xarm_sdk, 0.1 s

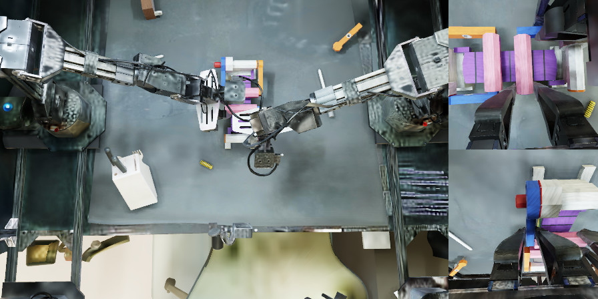R -30 -62 70, 25 0 -97, 0 100 0, 12. L -1 25 69, 0 -51 -86, -100 0 0, 24. Camera -291 28 1039, 18 1 -98, -1 -100 -1
right.set_servo_cartesian([-29.8, -61.8, 70.3, -179.8, 14.6, 179.8])
right.set_gripper_position(158)
left.set_servo_cartesian([-0.8, 25.2, 69.3, -179.9, -30.9, -90.3])
left.set_gripper_position(324)

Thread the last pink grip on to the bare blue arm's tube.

right.set_servo_cartesian([-29.0, -61.7, 70.8, -179.9, 14.7, 179.8])
right.set_gripper_position(0)
left.set_servo_cartesian([-1.7, 23.2, 70.1, -180.0, -30.7, -90.3])
left.set_gripper_position(0)
